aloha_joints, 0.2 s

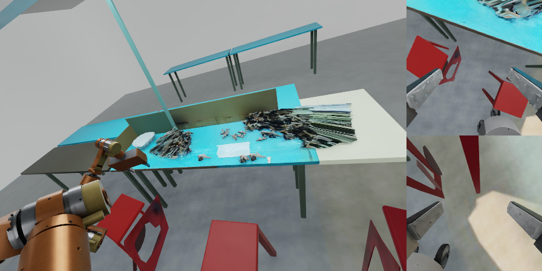R joints 116 -89 -69 -80 12 52 -7, 575 -423 -230, 43 1 -90, 0 -100 -1, 84. L joints 76 55 -136 -109 -31 99 -34, 469 882 163, 28 28 -92, 70 -72 -1, 84. Base. Head 43 41. Camera 286 28 698, 52 67 -54, 60 -73 -33
[1.331, 0.960, -2.378, -1.905, -0.542, 1.733, -0.598, 1.00, 2.023, -1.548, -1.206, -1.390, 0.201, 0.907, -0.124, 1.00, 0.000, 0.000, 0.000, 0.750, 0.721]

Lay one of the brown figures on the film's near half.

[1.331, 0.960, -2.378, -1.905, -0.542, 1.733, -0.598, 1.00, 2.023, -1.548, -1.206, -1.391, 0.201, 0.907, -0.124, 1.00, 0.010, -0.002, -0.015, 0.749, 0.721]
